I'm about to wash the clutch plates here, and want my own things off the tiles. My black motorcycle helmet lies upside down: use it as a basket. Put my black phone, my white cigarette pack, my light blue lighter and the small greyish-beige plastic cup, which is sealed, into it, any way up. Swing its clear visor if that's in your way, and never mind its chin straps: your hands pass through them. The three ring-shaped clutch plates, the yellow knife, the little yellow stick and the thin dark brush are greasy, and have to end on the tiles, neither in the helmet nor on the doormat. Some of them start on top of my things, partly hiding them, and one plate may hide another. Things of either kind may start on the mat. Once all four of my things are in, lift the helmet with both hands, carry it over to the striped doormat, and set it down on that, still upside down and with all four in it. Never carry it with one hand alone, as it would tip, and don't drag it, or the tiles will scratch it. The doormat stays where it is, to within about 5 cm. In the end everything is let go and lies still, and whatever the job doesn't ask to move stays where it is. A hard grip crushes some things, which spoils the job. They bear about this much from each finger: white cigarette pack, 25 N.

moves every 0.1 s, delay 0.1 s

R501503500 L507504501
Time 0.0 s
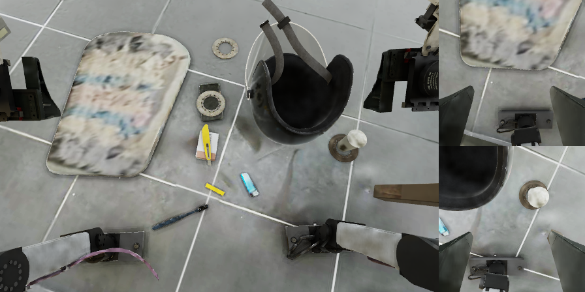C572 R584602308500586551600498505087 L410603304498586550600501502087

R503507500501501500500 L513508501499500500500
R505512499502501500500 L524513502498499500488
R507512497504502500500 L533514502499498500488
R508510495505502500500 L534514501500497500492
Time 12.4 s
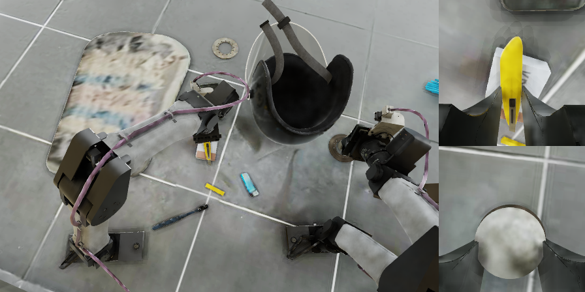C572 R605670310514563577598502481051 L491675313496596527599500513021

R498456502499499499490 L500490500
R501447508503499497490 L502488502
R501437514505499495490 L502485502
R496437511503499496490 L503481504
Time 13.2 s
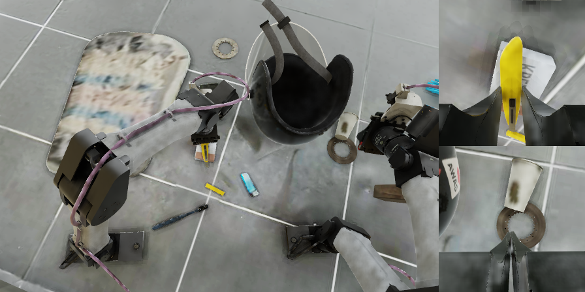C572 R599649308510572569599502484000 L489674311493597524599504513021

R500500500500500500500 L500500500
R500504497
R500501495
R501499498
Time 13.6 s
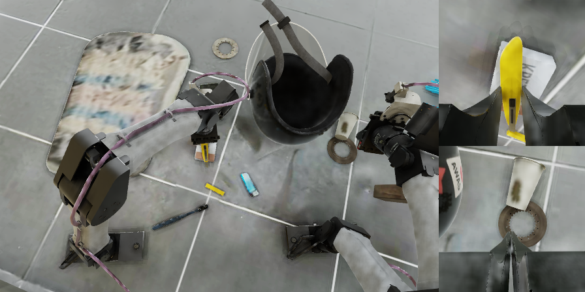C572 R599650308510571570599501484000 L489674311493597524599504513021

R501499498
R504499499498501501500 L500493501
R506500501496502502500 L500488500
R510500507494504504515 L500477502
R515495513494506505515 L502466505
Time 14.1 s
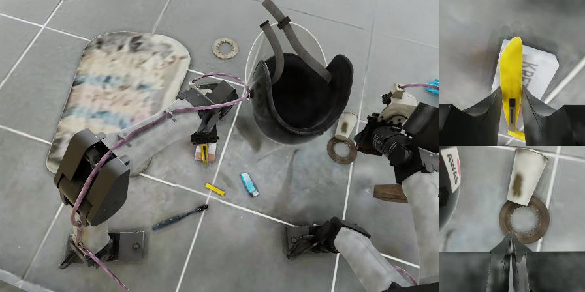C572 R598653308508576564599504484003 L488674310490597521599507513021

R517493515495507505531 L499467516504503496490
R517493515495507505520 L495472523506506494490
R514494514495507504530 L483479530506510494490
R514494514496507503520 L477482535506512494490
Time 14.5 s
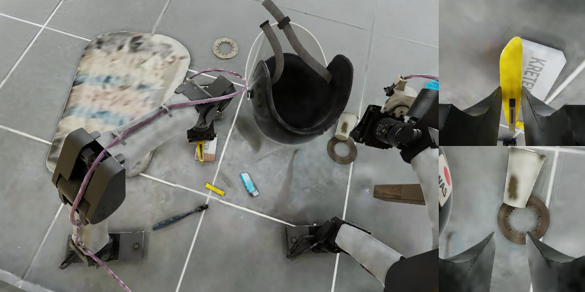C572 R601655311505583556597508478042 L485670314491597522599507510021

R512493511497506502511 L478484527504512495490
R511494511497506502520 L476492522503513496490
R511495512496506503519 L478498521503515496490
R511495512497506503511 L480498519502514496490
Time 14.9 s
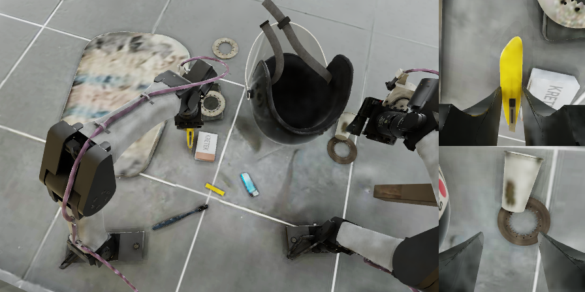C572 R602656314504587549596511473072 L477672323496597526600504500021

R511498515495507504500 L483500516502512497490
R510500517493508504500 L489503513502511496490
R511501518492508504500 L493506509501509497490
R509498513496507502500 L496502504500507497490
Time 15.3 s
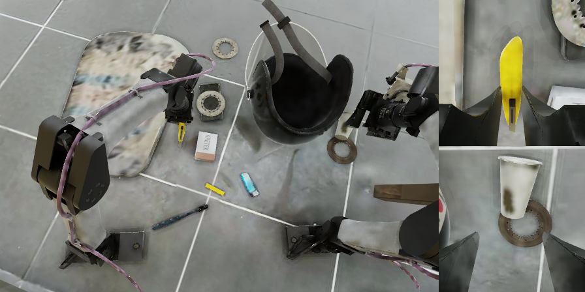C572 R604658317502592540593513466072 L471674328500596528600502491021

R508497512497506502500 L499504502500505498490
R506497512497505502500 L500506500500503498490
R506500513496505502500 L501507500499502498490
R505501511496505502500 L500507500
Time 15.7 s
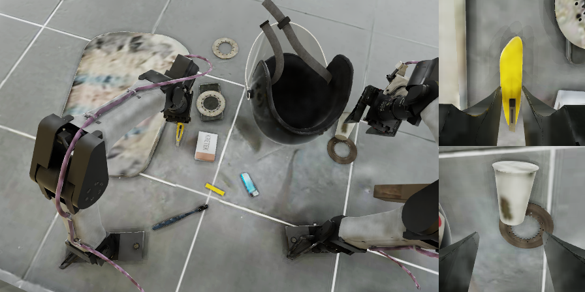C572 R605660319500594534591514460072 L471676329501596529599502488021

R505499510497504502500 L501507501
R504499511498504502500 L500510500
R503500511497504501500 L500511499
R503499509498503501500 L500509499
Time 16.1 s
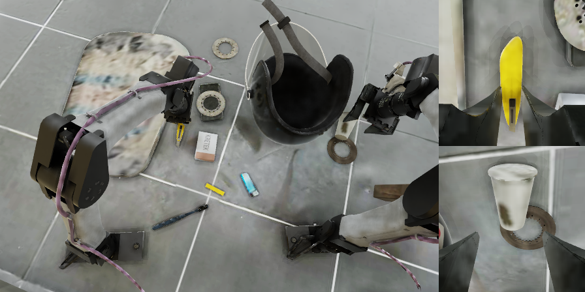C572 R606662321499596529588515456072 L471677329502596529599502488021

R503496507 L500506500
R503494506 L500504500
R503493506 L500503500
R503493506 L500503500
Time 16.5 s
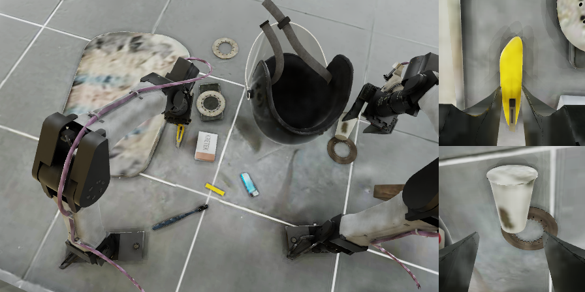C572 R606663321498596527588515454072 L471678329502596529599502488021

R503493506 L500503500
R502495504 L500503500
R501498502 L501502499
hold
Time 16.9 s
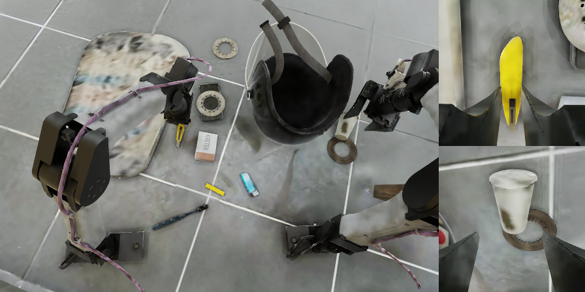C572 R606661323499596528588515454072 L471678329503596528599501487021

hold
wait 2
R500507501501499500500
R500513502
R499524503501498500500
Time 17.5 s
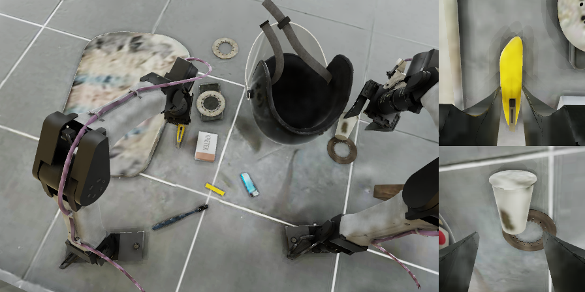C572 R607661324500595530588515455072 L471678329503596527599500487021

R497532499
R494535495497497501500
R494526493497497501500
R495521494498498501500
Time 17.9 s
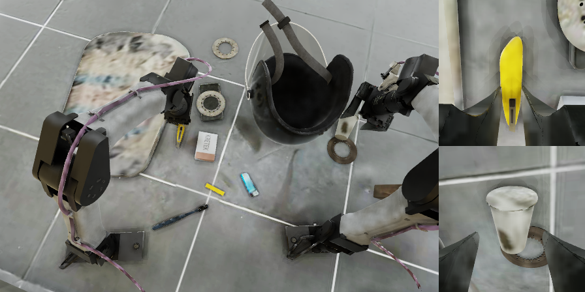C572 R607669326500595531588515455072 L471678329503596527599500487021

R497519495
R497521494
R496521492498498501500
R496519493498498501500
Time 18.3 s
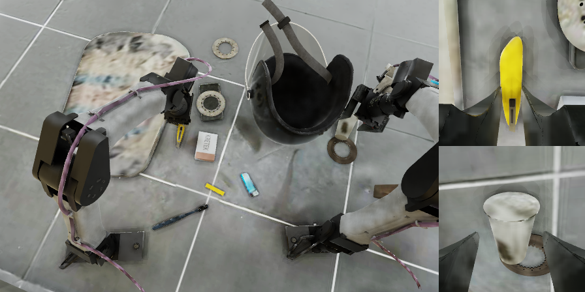C572 R607673327500595531588515455072 L471678329503596527599500487021

R496516493498498501500
R496516493498498501500
R496517493
R495515493498498501500
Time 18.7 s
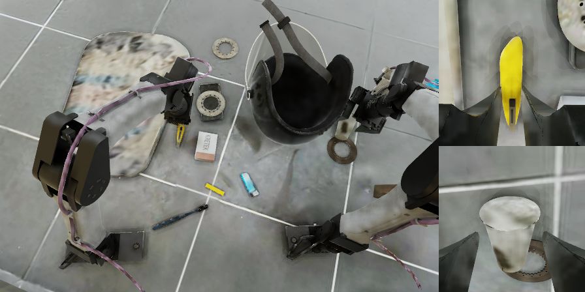C572 R607675327500595532588515455072 L471679329503596527599500487021

R495512492498498501500
R495510493
R496509493
R496509493
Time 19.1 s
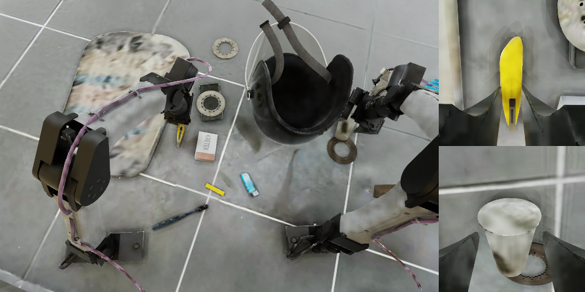C572 R607676327500595531588515456072 L471679329503596527599500487021

R496509493
R497506494
R498503497
R499501499
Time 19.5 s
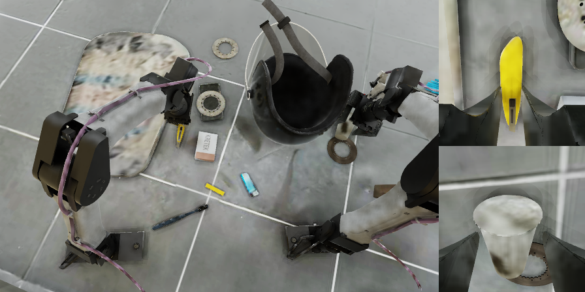C572 R606678325499596530589514456072 L471679329503596527599500487021

hold
hold
hold
R500500500500500500460
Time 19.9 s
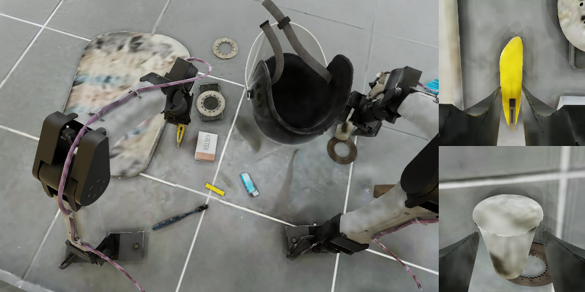C572 R606678325499596530589514457072 L471679329503596527599500487021

R500500500500500500460
R500500500500500500460
R500500500500501500460
R501500500500501500460
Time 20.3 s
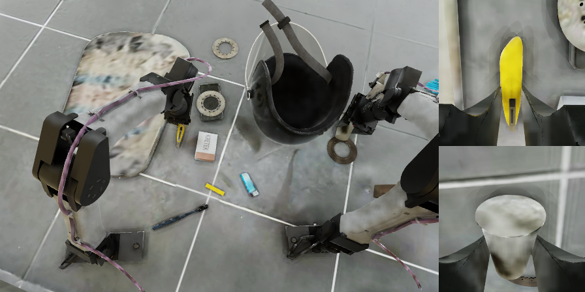C572 R606678325499595530589514457044 L471679329503596527599500487021

R500500500500500500460
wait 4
L499500500500500500514
L500500500500500500513
L500500500500500500511
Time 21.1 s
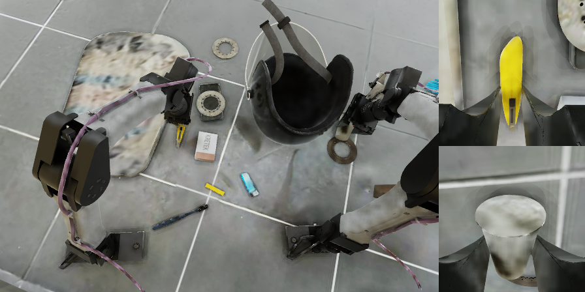C572 R606678325499595530589514457044 L471679329503596527599500487033

hold
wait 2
R501492500 L500499500
R500485500 L500497499
R499470499 L500495499
